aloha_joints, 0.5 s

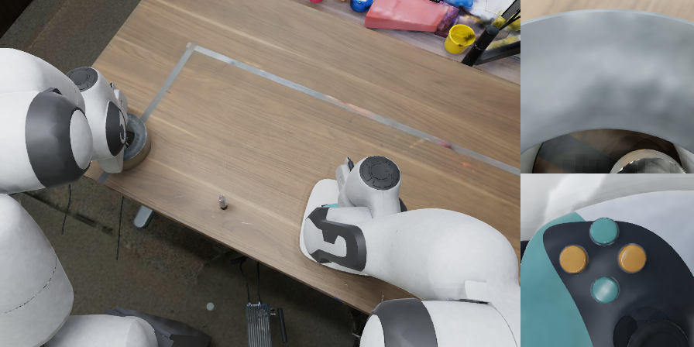R joints 12 25 7 -136 -9 161 129, 469 -79 41, 0 0 -100, -84 -55 0, 67. L joints 26 28 4 -136 -6 164 144, 419 507 19, -1 0 -100, -89 -46 0, 4. Camera 139 -5 1010, 33 15 -93, 42 -91 0
[0.459, 0.491, 0.072, -2.376, -0.108, 2.861, 2.508, 0.05, 0.202, 0.440, 0.126, -2.371, -0.165, 2.807, 2.244, 0.86]

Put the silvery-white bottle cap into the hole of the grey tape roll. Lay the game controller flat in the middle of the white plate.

[0.458, 0.494, 0.072, -2.373, -0.110, 2.862, 2.509, 0.24, 0.198, 0.442, 0.131, -2.365, -0.157, 2.794, 2.228, 1.00]
